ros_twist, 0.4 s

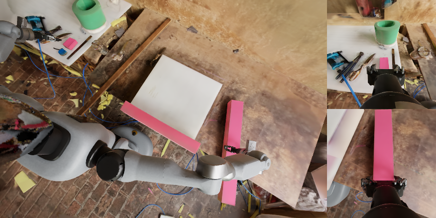R 342 -788 43, 20 4 -98, 23 -97 0, 101. L 502 741 165, 61 0 -79, -1 -100 -1, 80. Camera 140 -359 1072, 23 12 -97, 44 -90 0

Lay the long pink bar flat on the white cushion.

right_twist: {linear: {x: 0.001, y: -0.001, z: 0.001}, angular: {x: 0.00, y: 0.00, z: 0.00}}
right_gripper: {position: 0.098}
left_twist: {linear: {x: 0.000, y: 0.000, z: 0.000}, angular: {x: 0.00, y: 0.00, z: 0.00}}
left_gripper: {position: 0.080}
